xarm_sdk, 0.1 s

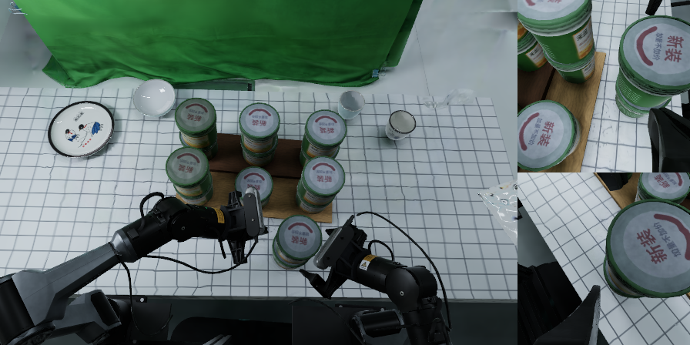R 141 -166 183, 33 53 -78, 83 -55 -2, 97. L 182 -41 194, 10 -67 -73, -99 -14 -1, 0. Camera 12 -29 938, 38 0 -93, 4 -100 2
right.set_servo_cartesian([140.9, -165.8, 183.4, -178.6, -38.9, 55.6])
right.set_gripper_position(838)
left.set_servo_cartesian([181.7, -41.0, 193.6, -178.9, -42.8, -82.8])
left.set_gripper_position(0)

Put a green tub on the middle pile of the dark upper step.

right.set_servo_cartesian([153.1, -152.1, 171.3, -180.4, -42.3, 56.5])
right.set_gripper_position(850)
left.set_servo_cartesian([181.4, -49.0, 167.0, -179.6, -42.8, -82.5])
